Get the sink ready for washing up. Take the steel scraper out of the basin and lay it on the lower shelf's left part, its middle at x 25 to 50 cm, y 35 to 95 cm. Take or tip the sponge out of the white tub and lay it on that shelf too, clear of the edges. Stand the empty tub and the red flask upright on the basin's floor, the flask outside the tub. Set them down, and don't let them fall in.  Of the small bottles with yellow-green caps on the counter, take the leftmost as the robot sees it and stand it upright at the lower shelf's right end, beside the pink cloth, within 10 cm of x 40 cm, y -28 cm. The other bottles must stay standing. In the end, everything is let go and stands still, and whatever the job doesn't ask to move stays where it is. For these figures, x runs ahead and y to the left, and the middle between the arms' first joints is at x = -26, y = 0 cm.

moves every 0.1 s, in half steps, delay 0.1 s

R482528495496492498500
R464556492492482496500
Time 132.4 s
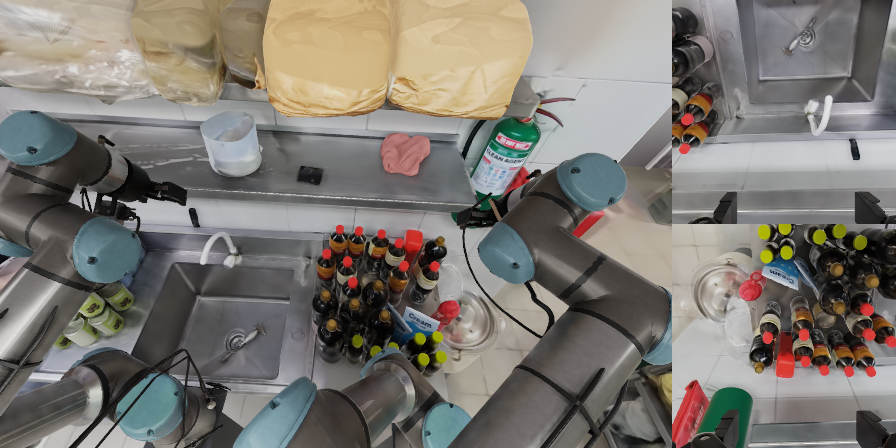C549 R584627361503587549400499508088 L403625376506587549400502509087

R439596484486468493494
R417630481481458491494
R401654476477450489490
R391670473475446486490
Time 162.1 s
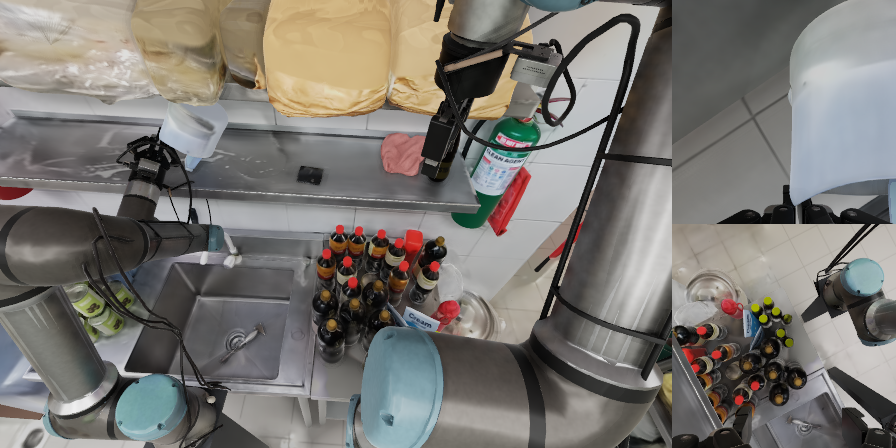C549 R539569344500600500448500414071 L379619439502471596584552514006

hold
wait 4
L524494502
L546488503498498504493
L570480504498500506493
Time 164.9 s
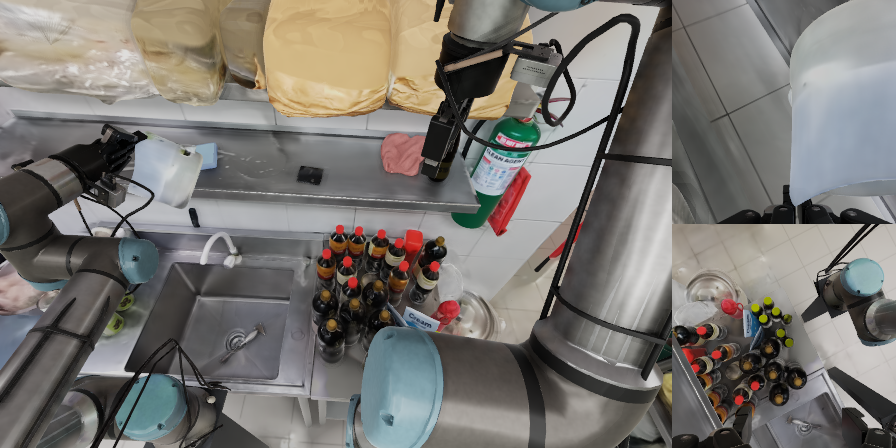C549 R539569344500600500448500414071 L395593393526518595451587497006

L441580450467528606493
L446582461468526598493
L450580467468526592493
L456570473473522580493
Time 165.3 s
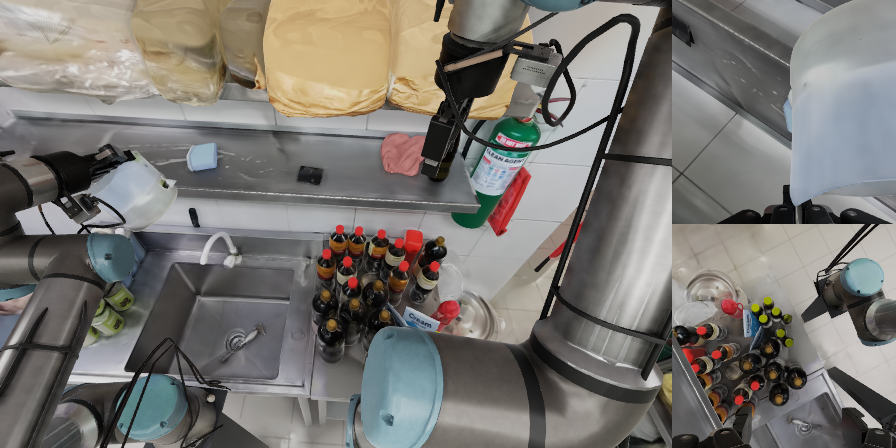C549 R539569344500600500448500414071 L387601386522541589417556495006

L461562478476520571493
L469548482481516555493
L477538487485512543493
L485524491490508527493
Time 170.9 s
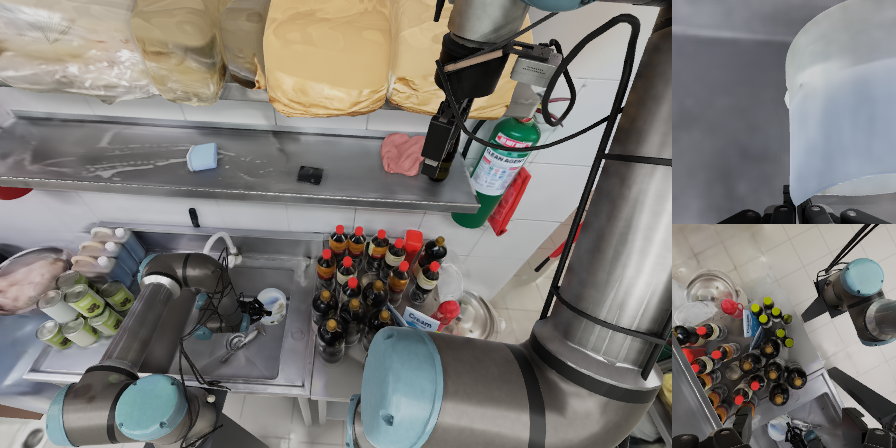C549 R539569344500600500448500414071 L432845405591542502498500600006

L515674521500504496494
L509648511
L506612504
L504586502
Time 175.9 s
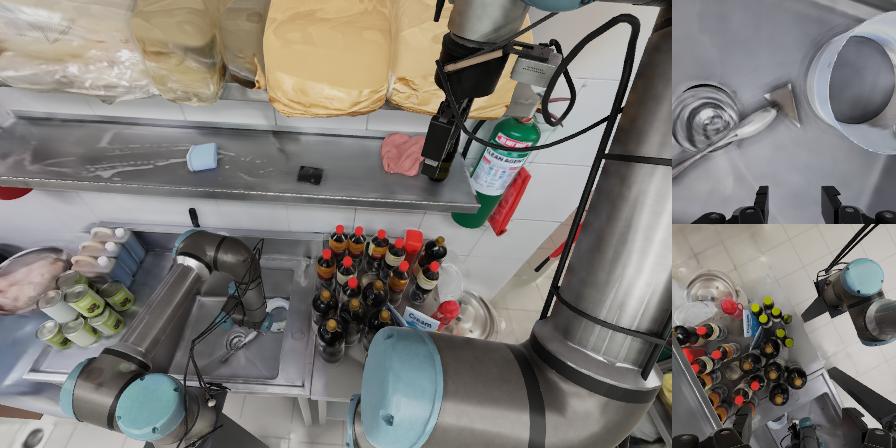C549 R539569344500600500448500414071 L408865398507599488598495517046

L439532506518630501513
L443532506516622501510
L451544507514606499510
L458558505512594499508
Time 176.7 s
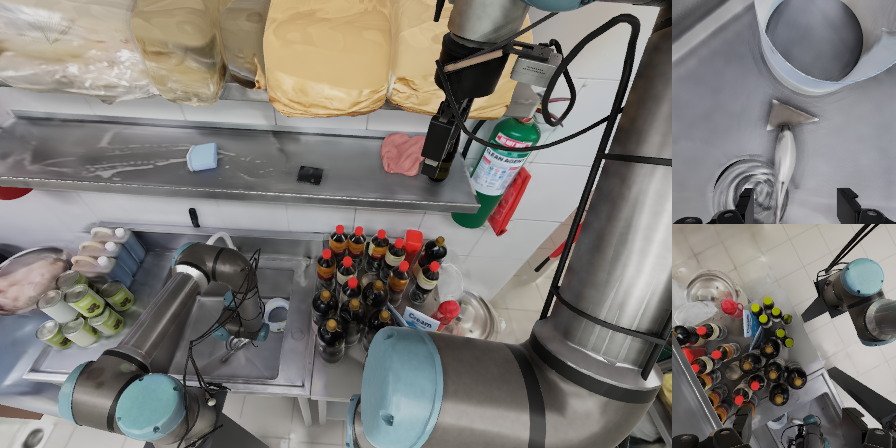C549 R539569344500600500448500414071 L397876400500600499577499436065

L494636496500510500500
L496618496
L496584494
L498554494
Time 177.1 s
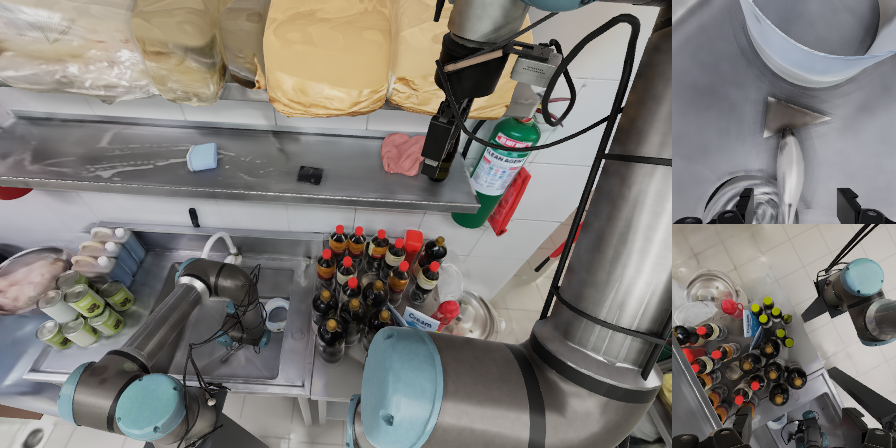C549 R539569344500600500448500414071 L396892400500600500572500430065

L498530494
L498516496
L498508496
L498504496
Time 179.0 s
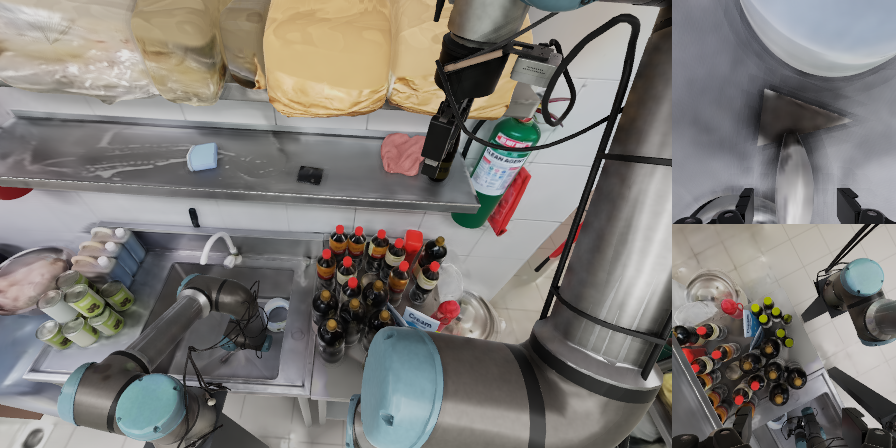C549 R539569344500600500448500414071 L396908400500600500573500431065

L500502502500500500460
hold
L500500500502500500460
L500500500502500500460
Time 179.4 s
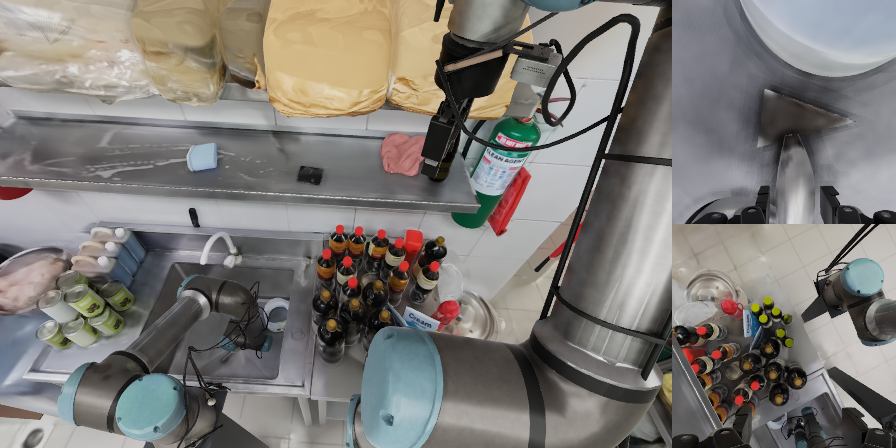C549 R539569344500600500448500414071 L396909400500600500573500431042

L500500500502500500472
L500500500500500500474
L500500500500500500476
L500500500500500500476
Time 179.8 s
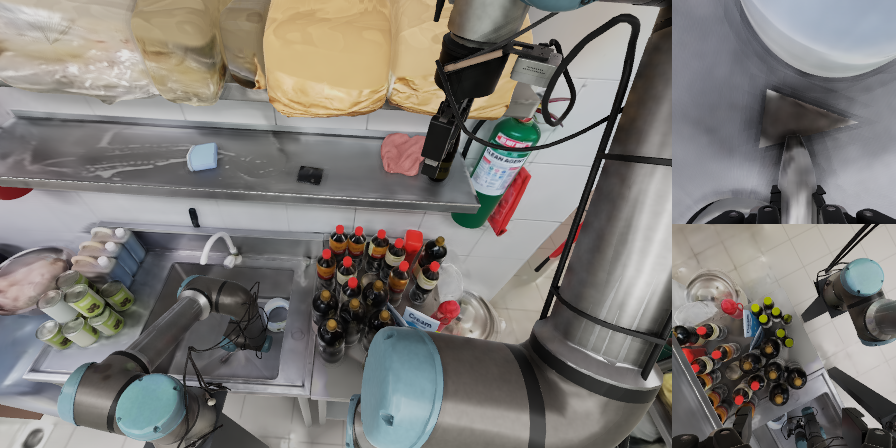C549 R539569344500600500448500414071 L396909400500600500573500431024

L500500500500500500476
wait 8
L502472502
L502446506
L498410508500498500490
L495382510500496500490
L488346503500490500490
L480320499500486500490
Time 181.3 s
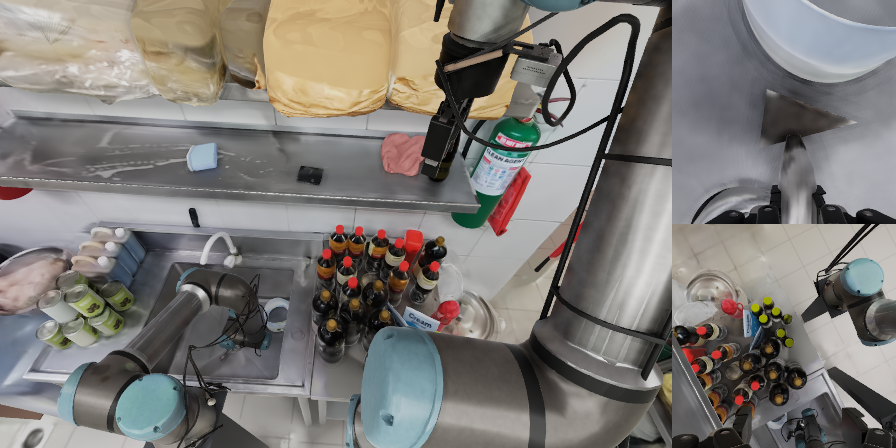C549 R539569344500600500448500414071 L396900401500600500573500432024

L462302492500478500490
L447292485500470500490
L425292477500462500490
L408296470500454500490
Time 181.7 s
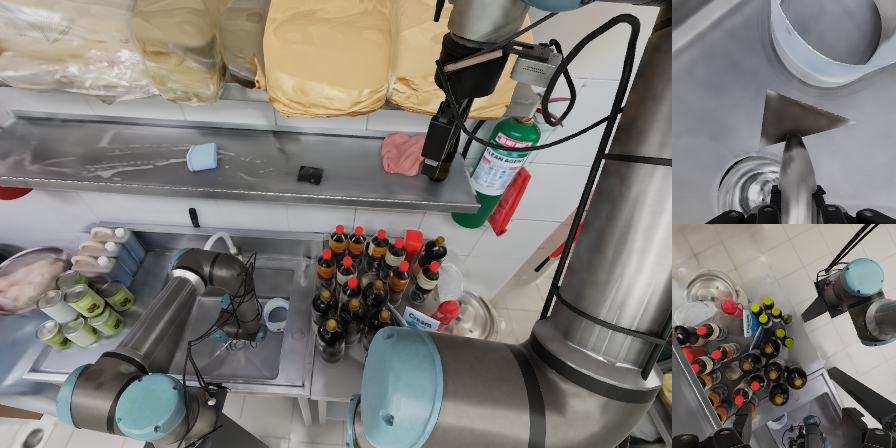C549 R539569344500600500448500414071 L392878400500600500578500438024

L394300465500450500490
L386304461502446500490
L380306458502446500490
L378308458502444500490
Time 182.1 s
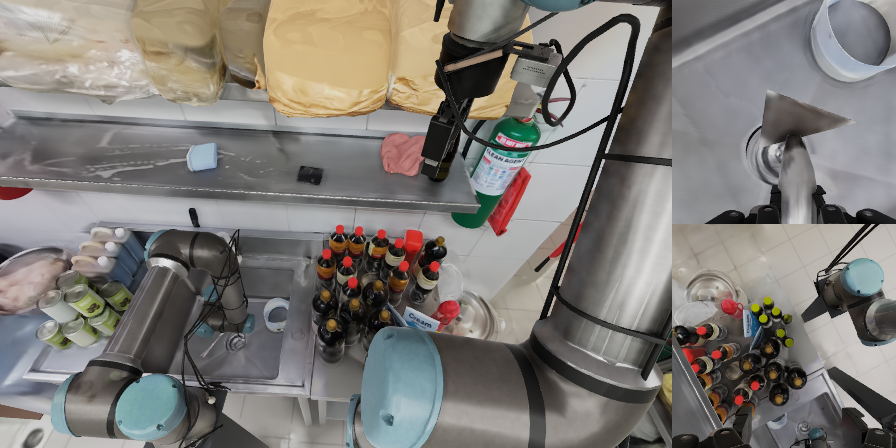C549 R539569344500600500448500414071 L380854396500600500589500455024

L380308458502444500490
L382306459502442500490
L388304459502442498490
L394300459502442498490
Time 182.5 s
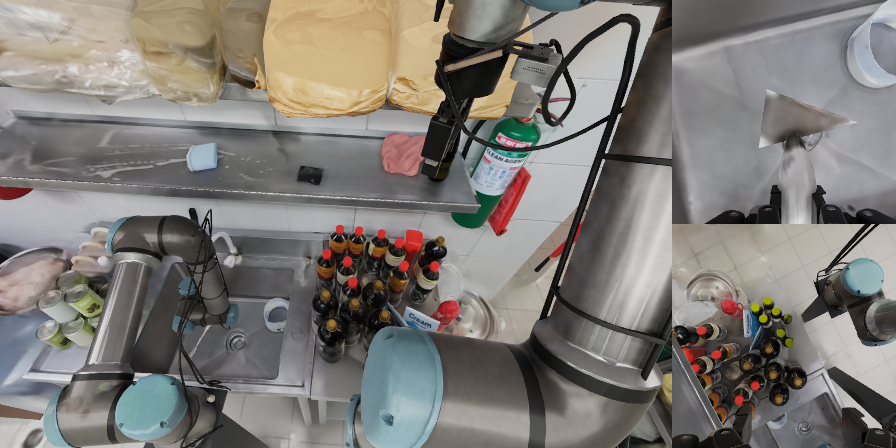C549 R539569344500600500448500414071 L366831392500600500597500477024

L404296462504442496490
L412292462504442496490
L422288465506442494490
L428284465506440494490
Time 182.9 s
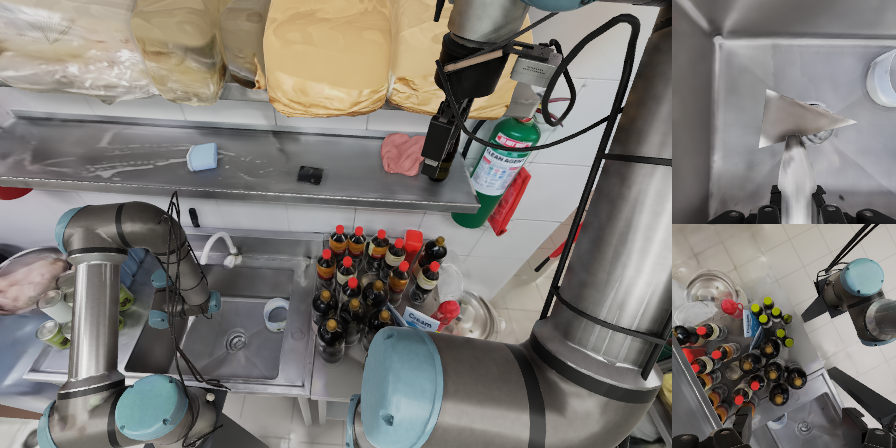C549 R539569344500600500448500414071 L354807387501600502600499501024

L438282468508440495490
L444280468510440493490
L450278471510440493490
L452278471512442493490
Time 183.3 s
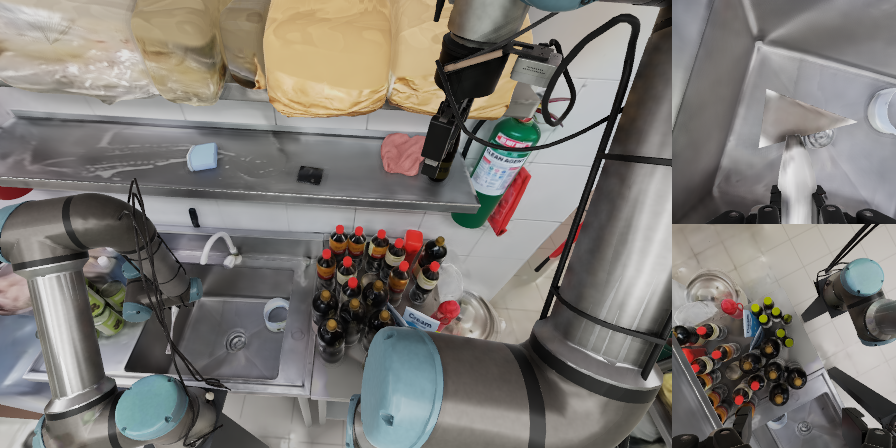C549 R539569344500600500448500414071 L347785384502600505597497522024

L454278471512442493490
L454278471512442493490
L454276473513442491490
L456276473513442491490
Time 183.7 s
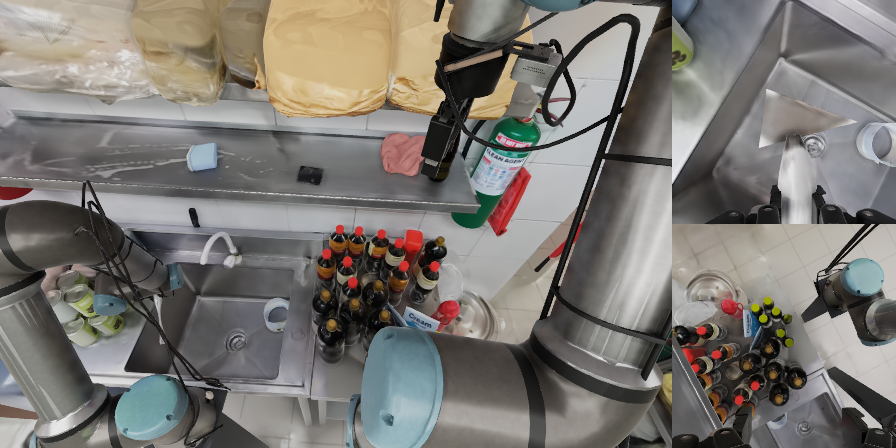C549 R539569344500600500448500414071 L341755381503599511588492547024

L455276477515442489490
L455274483517444487490
L453274489521446485490
L452274493525448484490
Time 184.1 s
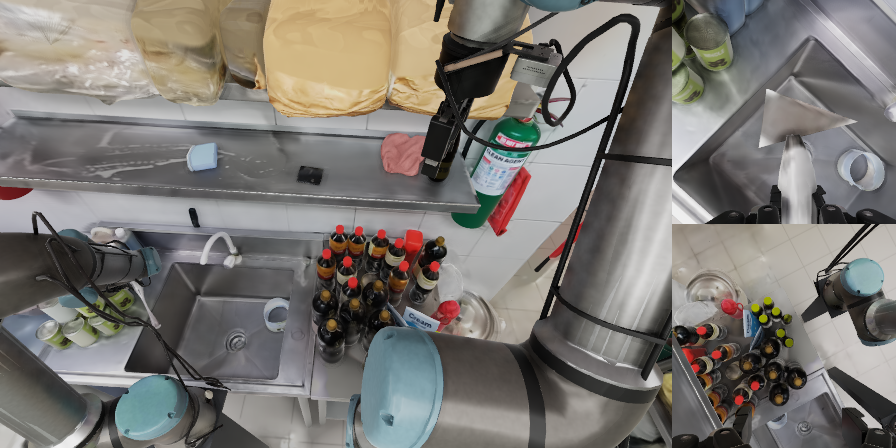C549 R539569344500600500448500414071 L336732379504598517575486564024

L452274499529450482490
L452272503533452480490
L453272509537456478490
L453272515540458476490
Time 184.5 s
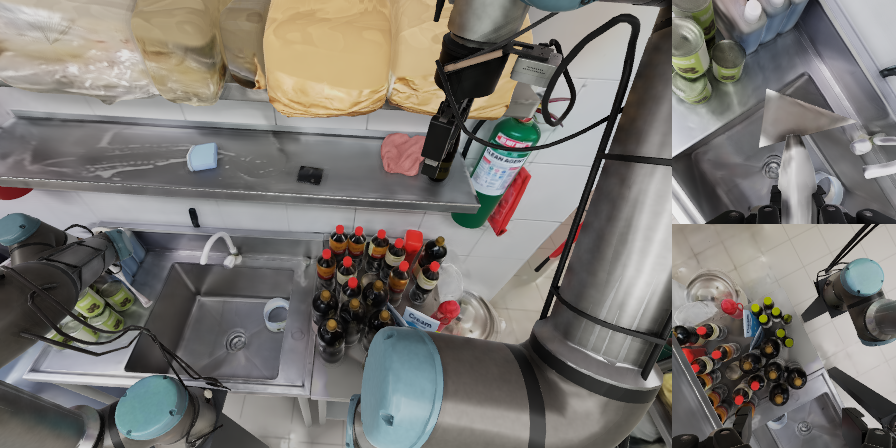C549 R539569344500600500448500414071 L330705378506596528559474577024

L453272521544460477490
L450272525548462475490
L450272527550462475490
L450272529552464473490
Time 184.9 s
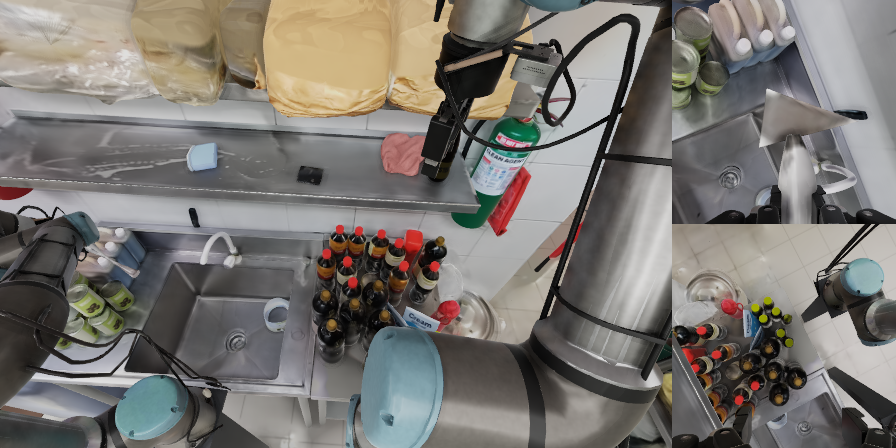C549 R539569344500600500448500414071 L324675381509587548539453579024

L450272533554464473490
L452272537554464473490
L456286561552466475490
L461300586550468477490
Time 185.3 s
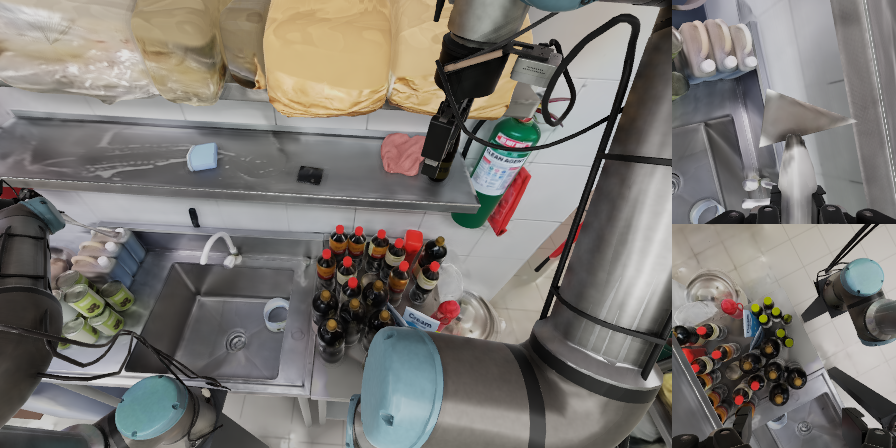C549 R539569344500600500448500414071 L318648385509574567521433571024

L472344623539476480490
L484386651531482484490
L499434674521488489490
L508470689512494495490
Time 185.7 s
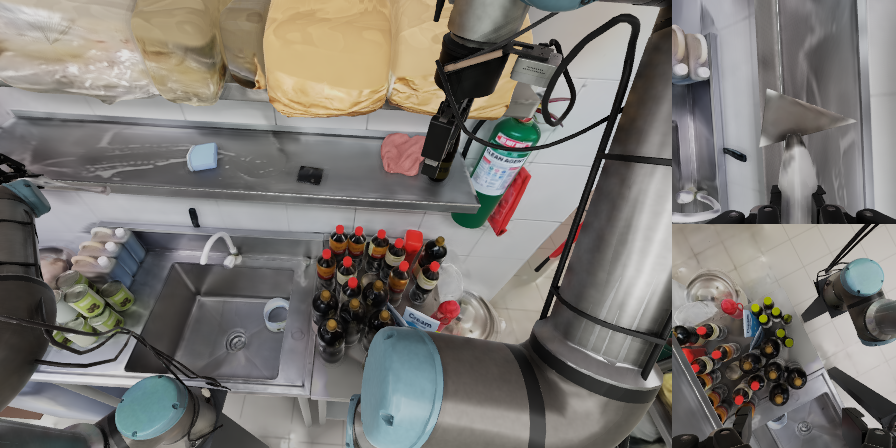C549 R539569344500600500448500414071 L314629398507561579507421560024

L514496695506496496490
L518510697
L517516681
L516518665
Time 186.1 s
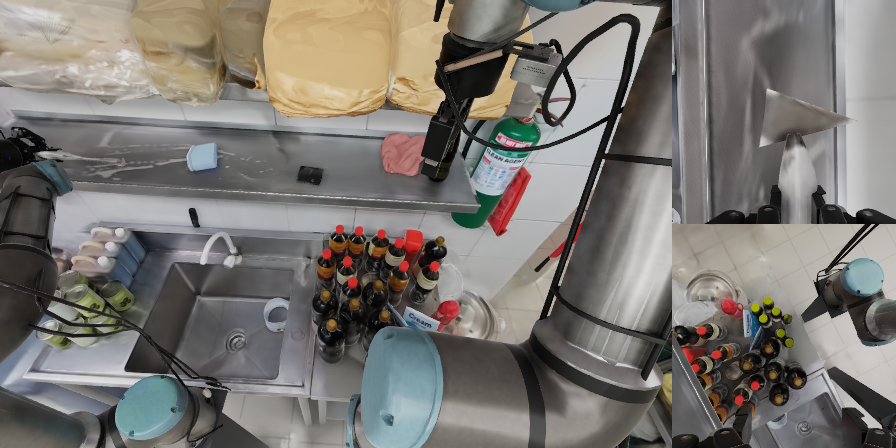C549 R539569344500600500448500414071 L315627418506558581505418557024

L512524625
L510530591
L506536557
L504540532
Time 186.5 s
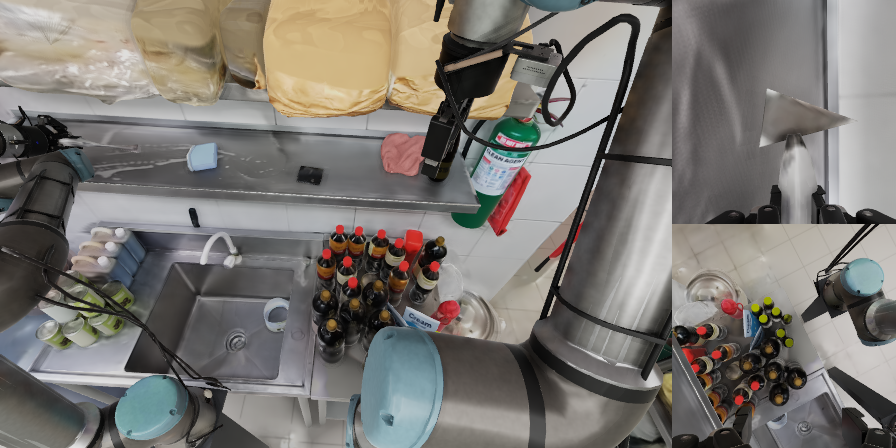C549 R539569344500600500448500414071 L316630437506558582504418557024

L501530518
L501522508
L500514504
L500508502
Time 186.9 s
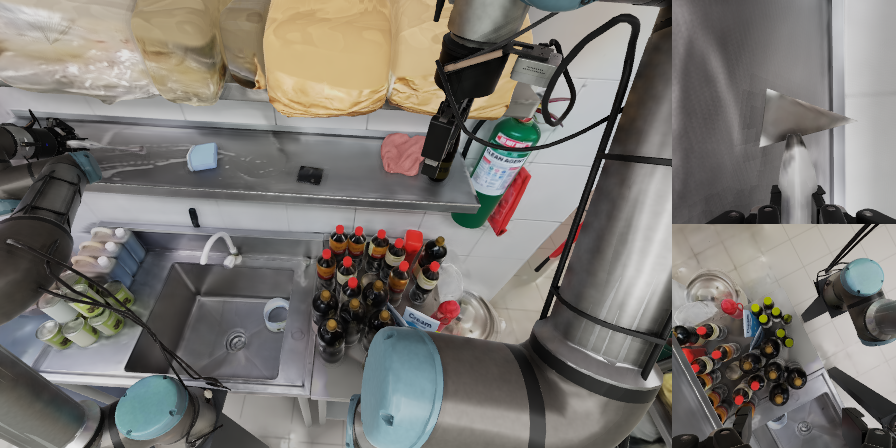C549 R539569344500600500448500414071 L317633440506557582504418557024

hold
hold
hold
hold
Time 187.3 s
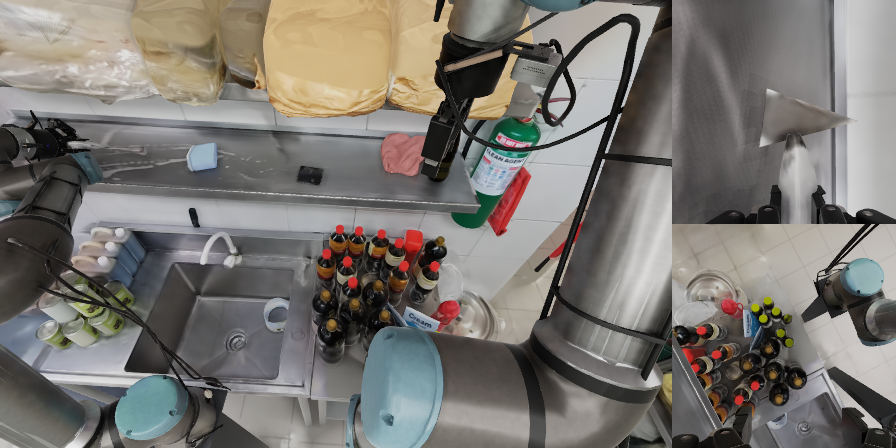C549 R539569344500600500448500414071 L317634441506557582504418557024

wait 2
R516530501502510502500 L500496502500500500514
R532560504504520502500 L500492504500500500512
R558604510508534504500 L502488506500500500522
R577640513510544505500 L501486508500500500522
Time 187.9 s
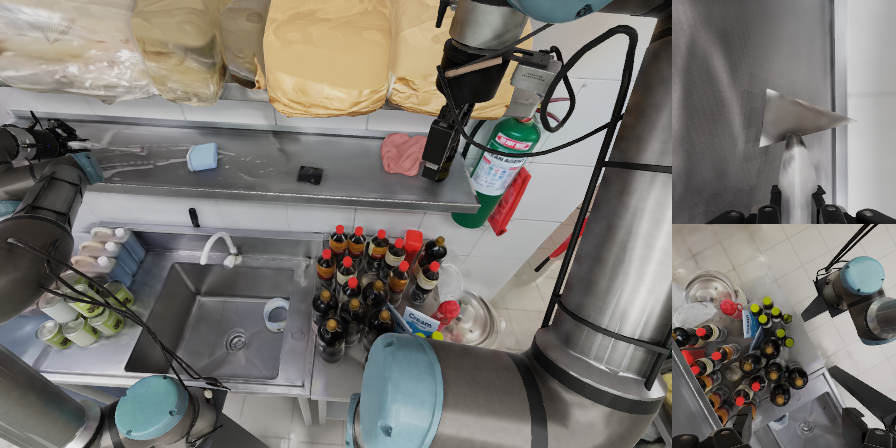C549 R540572344500600500446500416071 L317634441506557582504418557024

R593668514512552507506 L499470482500500500522
R603686515512556507506 L497454454500500500509
R607696515512560507508 L493440417500500500506
R611702515514562507508 L491428391
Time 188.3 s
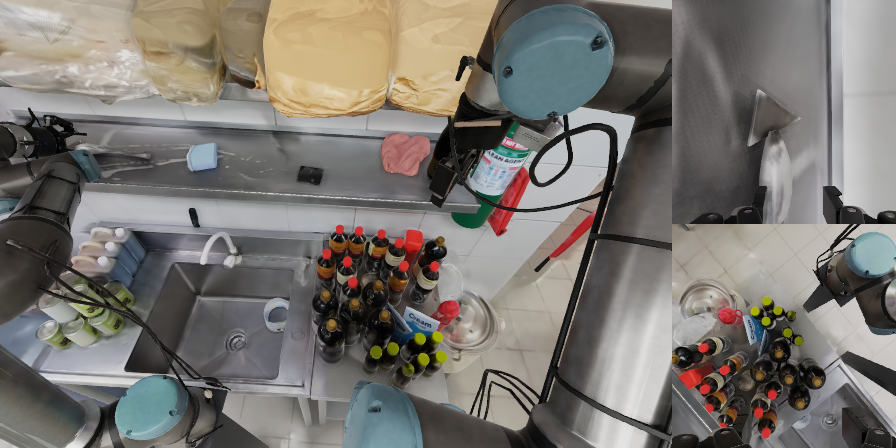C549 R551590346498600505430502429072 L317631439506557582504418557046

R611704517514562507508 L487432359500500500507
R611704517514562507500 L484434335500500500507
R611704517514562507506 L485442327500500500511
R611704517514562507505 L485448327500500500510
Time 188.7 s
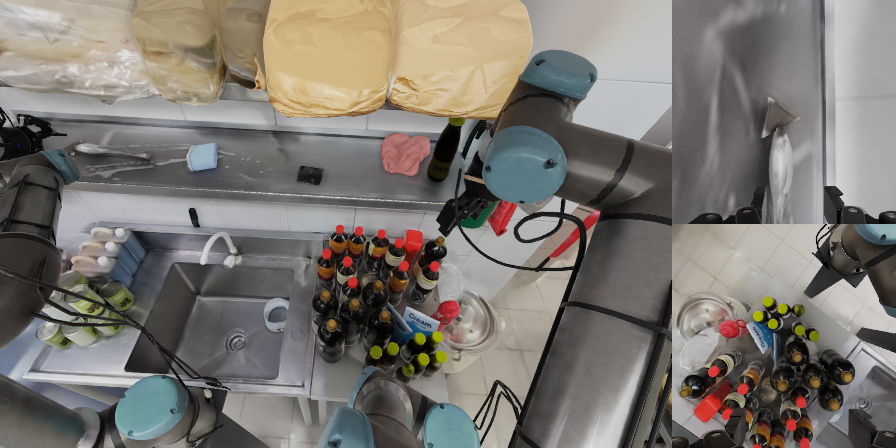C549 R564614348497599511414503449079 L315623424506557582504418557048

R609704517514562507506 L487458351500500500509
R607704519514562507505 L490466377500500500507
R601706520514560507506 L493476415
R597708522514560505505 L497486448
